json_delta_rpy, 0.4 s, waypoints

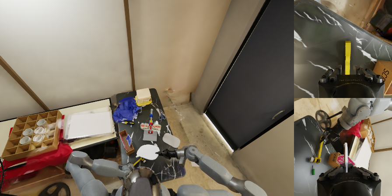R 325 -101 293, 19 84 -50, 36 41 84, 6. L 295 107 45, 36 -8 -93, 74 64 23, 33. Camera -47 -12 1398, 66 -1 -75, -1 -100 1

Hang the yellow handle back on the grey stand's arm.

{"right": {"position": {"x": 0.1, "y": 0.0, "z": 0.1}, "rotation": {"roll": 0.1, "pitch": 0.1, "yaw": 0.0}, "grip": 0.00}, "left": {"position": {"x": 10.8, "y": -1.8, "z": -26.4}, "rotation": {"roll": 0.2, "pitch": 0.0, "yaw": 0.0}, "grip": 0.33}}
